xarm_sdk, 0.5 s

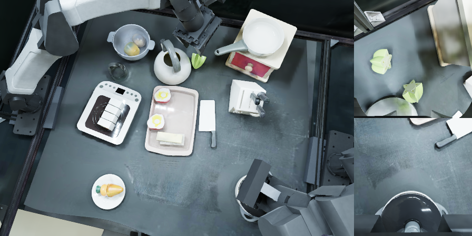R -126 -255 94, 11 34 -94, 96 -30 0, 24. L 254 5 89, 17 -32 -93, -48 -85 20, 54. Camera -114 -29 712, 23 6 -97, 20 -98 -1
right.set_servo_cartesian([-125.6, -254.7, 93.7, 179.8, -20.6, 72.9])
right.set_gripper_position(274)
left.set_servo_cartesian([253.8, 4.8, 88.8, 168.0, -17.6, -26.0])
left.set_gripper_position(621)

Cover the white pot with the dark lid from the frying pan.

right.set_servo_cartesian([-124.9, -252.0, 92.3, 180.1, -20.8, 73.0])
right.set_gripper_position(454)
left.set_servo_cartesian([262.2, -10.2, 40.9, 171.6, -17.7, -20.6])
left.set_gripper_position(645)
